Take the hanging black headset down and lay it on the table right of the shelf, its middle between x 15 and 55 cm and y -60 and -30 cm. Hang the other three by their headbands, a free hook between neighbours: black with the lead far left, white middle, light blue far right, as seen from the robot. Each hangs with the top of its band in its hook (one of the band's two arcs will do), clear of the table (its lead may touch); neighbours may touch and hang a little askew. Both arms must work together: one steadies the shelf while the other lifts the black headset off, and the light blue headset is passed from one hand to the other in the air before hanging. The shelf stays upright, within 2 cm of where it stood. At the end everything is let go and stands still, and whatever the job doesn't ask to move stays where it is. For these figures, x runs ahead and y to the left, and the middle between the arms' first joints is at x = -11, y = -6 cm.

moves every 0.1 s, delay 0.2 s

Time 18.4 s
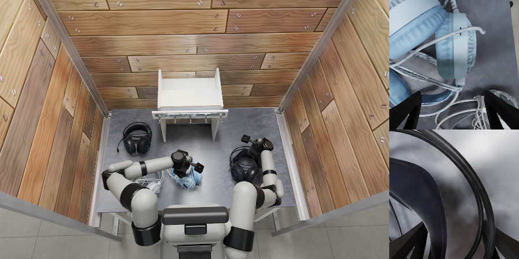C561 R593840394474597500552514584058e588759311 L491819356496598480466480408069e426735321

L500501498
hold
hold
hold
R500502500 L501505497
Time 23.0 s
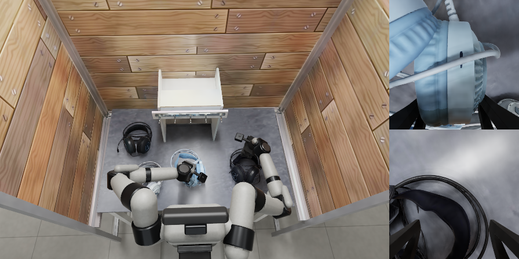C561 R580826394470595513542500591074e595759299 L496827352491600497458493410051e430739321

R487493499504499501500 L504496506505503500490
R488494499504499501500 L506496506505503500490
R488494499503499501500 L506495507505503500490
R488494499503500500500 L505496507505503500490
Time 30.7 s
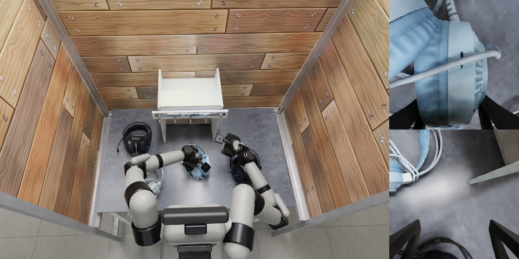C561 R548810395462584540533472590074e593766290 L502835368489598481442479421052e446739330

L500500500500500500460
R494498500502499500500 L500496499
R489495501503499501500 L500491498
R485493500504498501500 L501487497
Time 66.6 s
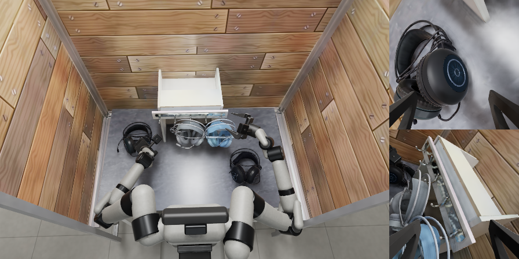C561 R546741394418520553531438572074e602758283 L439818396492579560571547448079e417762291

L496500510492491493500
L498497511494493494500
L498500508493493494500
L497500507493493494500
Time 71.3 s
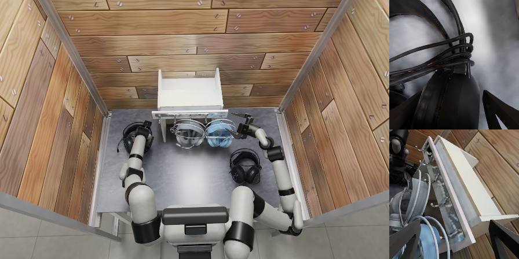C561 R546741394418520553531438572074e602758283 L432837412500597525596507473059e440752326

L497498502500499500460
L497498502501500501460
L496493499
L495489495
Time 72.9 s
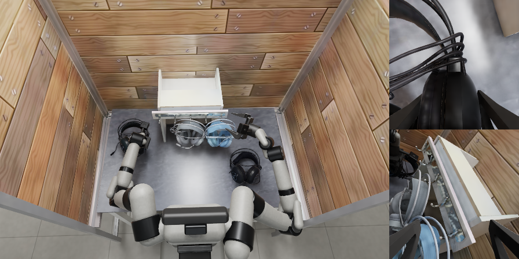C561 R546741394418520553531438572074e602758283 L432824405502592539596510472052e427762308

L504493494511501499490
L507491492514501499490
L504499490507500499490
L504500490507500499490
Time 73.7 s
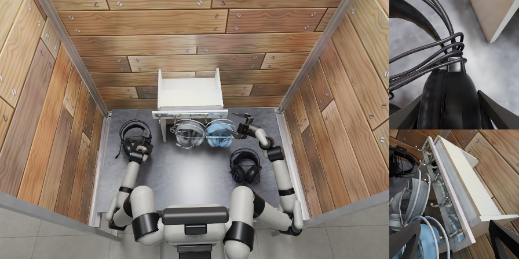C561 R546741394418520553531438572074e602758283 L437822398505579562595515474052e426773288

L504492494511500499490
L507491491514501499490
L503498492508500500490
L502498491508500500490
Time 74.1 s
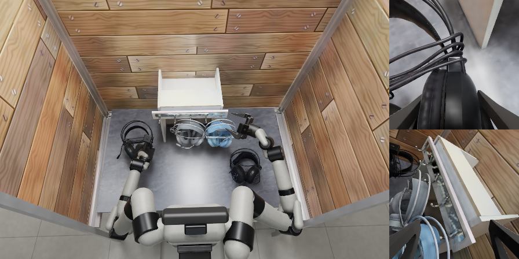C561 R546741394418520553531438572074e602758283 L441820395507570571595516475052e427776279

L503491493511500500490
L505490491513501500490
L503496493508500500490
L502496493508500501490
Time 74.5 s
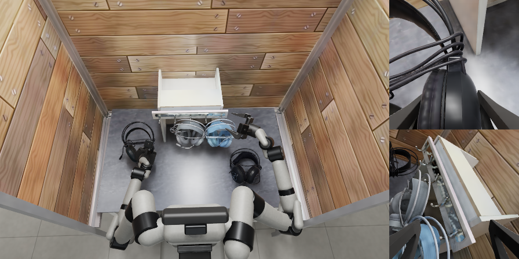C561 R546741394418520553531438572074e602758283 L443819391509559580595518476052e429778270

L504490493512500500490
L506490490514501499490
L502496492508500500490
L503496493508500500490
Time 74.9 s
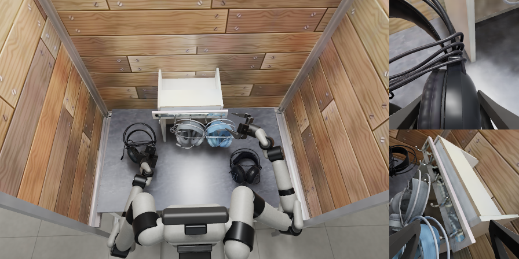C561 R546741394418520553531438572074e602758283 L446817388510548587595521477052e431779263

L504490494512500500490
L507492490513500500490
L504499491507500500490
L505498492507500499490
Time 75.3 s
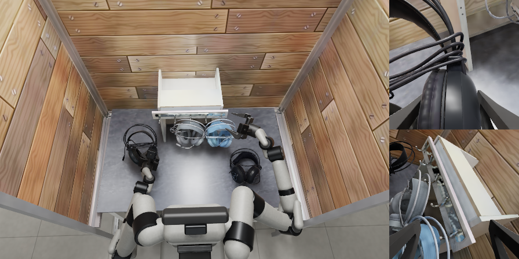C561 R546741394418520553531438572074e602758283 L448814385511535593595524479052e433779257

L507492492511501499490
L509493490513501498490
L506498492508500499490e514505490
L505497492508500499490e516505491
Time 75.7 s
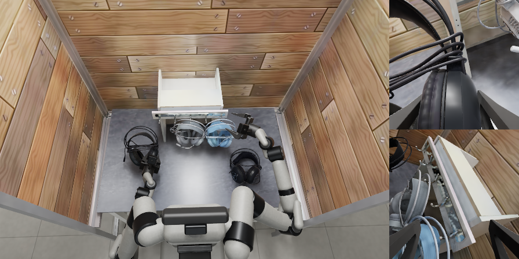C561 R546741394418520553531438572074e602758283 L451813382513522597595526481052e435779253

L508492492511501498490
L507493490513501498490
L505497493508500499490
L508495495507501500490
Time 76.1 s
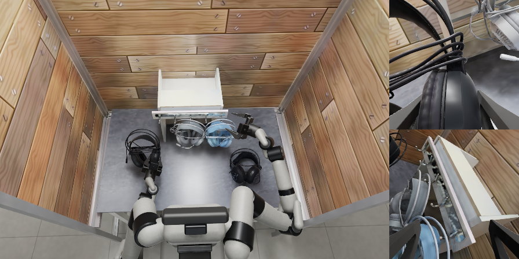C561 R546741394418520553531438572074e602758283 L454811378515509599595527484052e440780250

L510491496510502501490e512505500
L511490496512503500490e514506501
L507494498507502499490
L508495501504503501490
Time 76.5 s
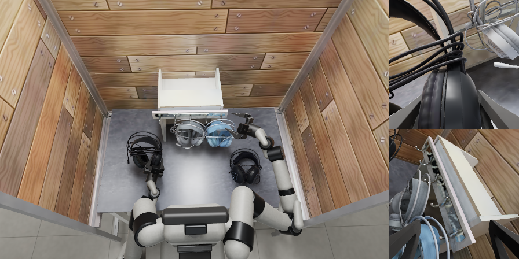C561 R546741394418520553531438572074e602758283 L457809376517497599594530485052e442781249

L510491503505504502490
L511490503506505502490
L510491503506504502490e506504506
L509493503505504502490e507504505
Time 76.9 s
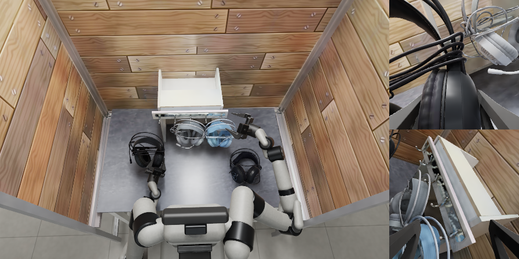C561 R546741394418520553531438572074e602758283 L459808376521491597593533483052e444782250

L507493503505503502490
L506493504504503502490
L506492505504503502490
L506492504503502501490
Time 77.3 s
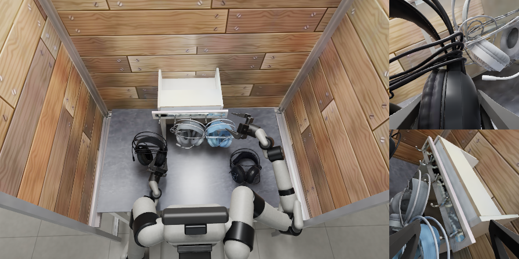C561 R546741394418520553531438572074e602758283 L463807376526487596591537480052e445783252

L506494503503502501490
L506494503503503501490
L506493504503503501490
L506493503503503501490e504502504
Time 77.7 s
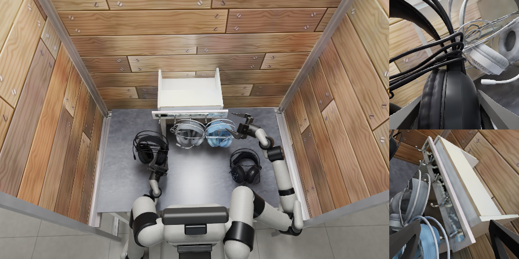C561 R546741394418520553531438572074e602758283 L464806377529485595589539479052e445783253

L507494502503503502490
L505495503503502501490
L503494503503502501490
L505493504503502501490
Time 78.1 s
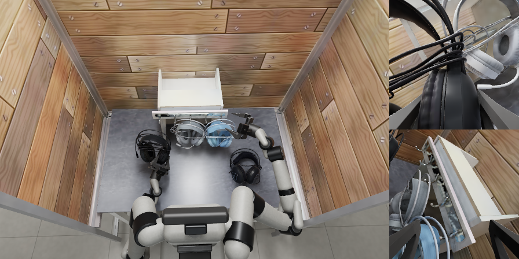C561 R546741394418520553531438572074e602758283 L467805378533483593588542476052e445784254

L506493503503502502490
L504494503502502501490
L503495502
L502496501
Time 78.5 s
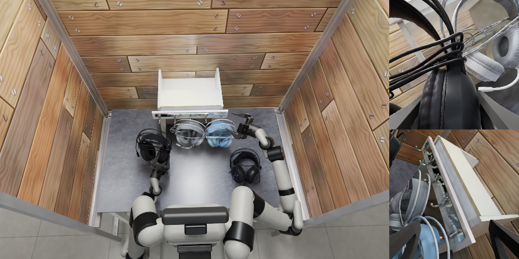C561 R546741394418520553531438572074e602758283 L467804379535482592586545476052e445784256

L502497501
L502496501
L502496501
L501496501
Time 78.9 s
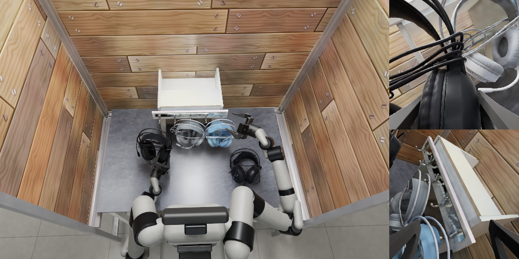C561 R546741394418520553531438572074e602758283 L468803379536482592586545475052e445784256

L501497500
hold
hold
hold
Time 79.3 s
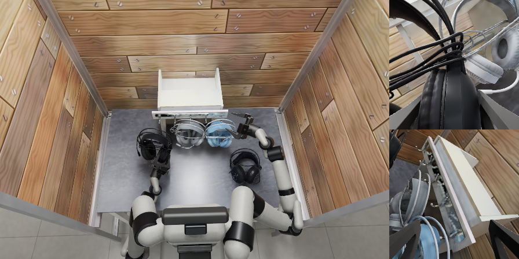C561 R546741394418520553531438572074e602758283 L468803379536482591586545475052e445784256

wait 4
L501500506499502502490
L502499512497504504490
L501499515497504504490
L500499515498502503490
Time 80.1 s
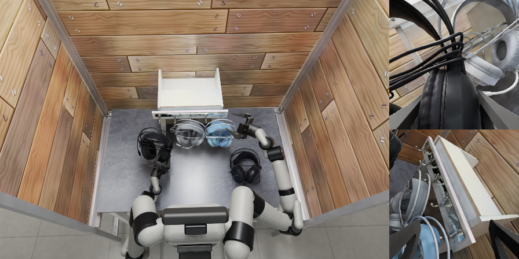C561 R546741394418520553531438572074e602758283 L469802380538482591585545473052e444784257

L501502515
L501504516
L499504513
L501503513501499500490
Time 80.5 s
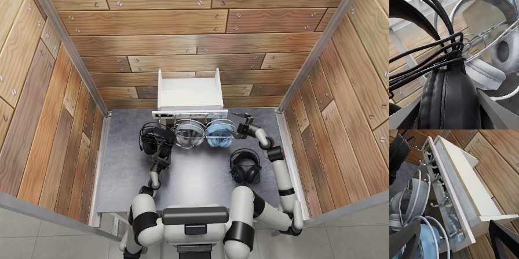C561 R546741394418520553531438572074e602758283 L470801385542485590583547469052e443784262

L501506514502499499490
L502504514
L502503513503498499490
L504505512504497498490
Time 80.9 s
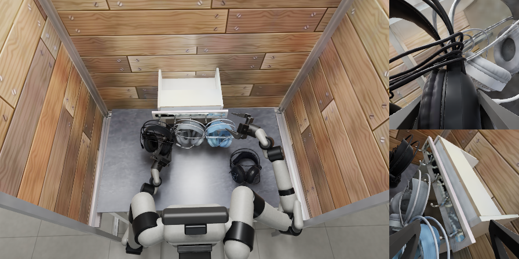C561 R546741394418520553531438572074e602758283 L470803390541484590584546470052e444785267

L505510510504497497490
L505510508504498497490
L502504506503499499528
L501500504501499500528
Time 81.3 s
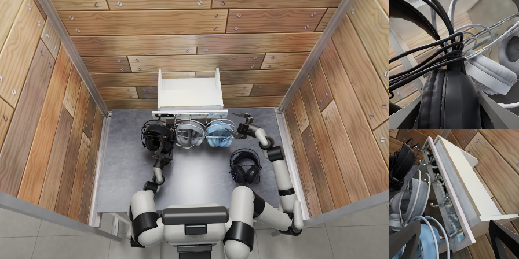C561 R546741394418520553531438572074e602758283 L472806393538478590586544474052e448786273

L499500502500499501525
L499506501498499501506
L499508500
L499507500
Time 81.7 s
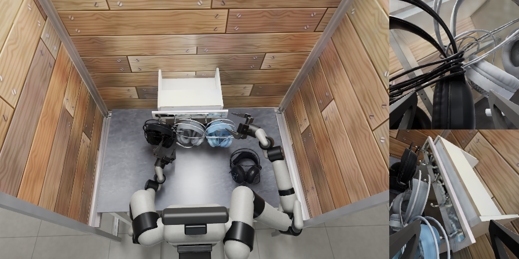C561 R546741394418520553531438572074e602758283 L472804395538474589587544476078e449786276

L499507500
L496506495
L494506489
L493506486
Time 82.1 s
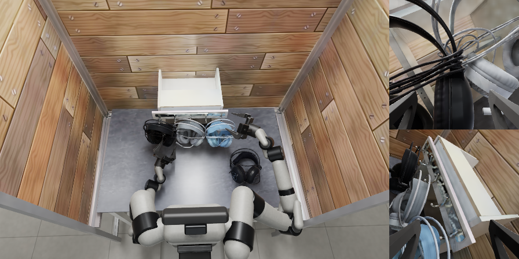C561 R546741394418520553531438572074e602758283 L472805395538475589586544476078e449786276

L491507484
L492502489
L492500490
L491499489
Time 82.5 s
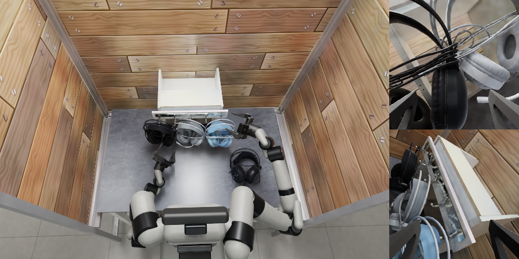C561 R546741394418520553531438572074e602758283 L471808390538476589586544475078e448786272

L490500488
L491501488
L493500490
L493499493
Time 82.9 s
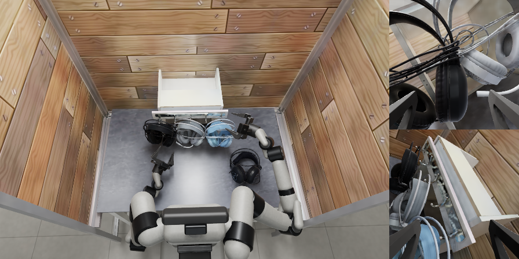C561 R546741394418520553531438572074e602758283 L469808386538476589586544475078e447786269

L492494493
L492488493e499499487
L491489492e498499486
L492492491
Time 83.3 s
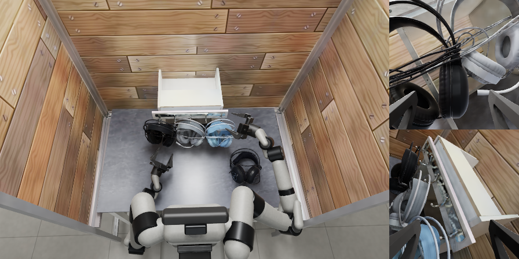C561 R546741394418520553531438572074e602758283 L468806384538475589586544476078e446786266

L493492491
L494494494
L496498497
L497501499
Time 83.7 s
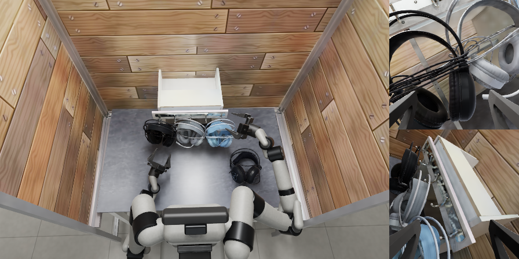C561 R546741394418520553531438572074e602758283 L466801381537474589587544477078e445785261

L497502500
L497501500
L497501500
L498501499
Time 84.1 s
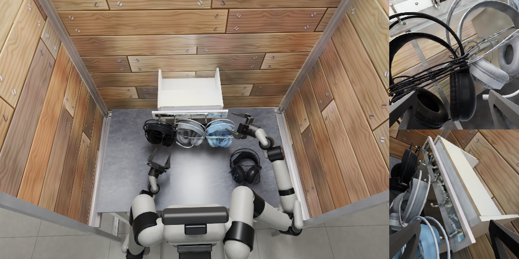C561 R546741394418520553531438572074e602758283 L465801380537475589587544476078e445785260

hold
hold
hold
hold
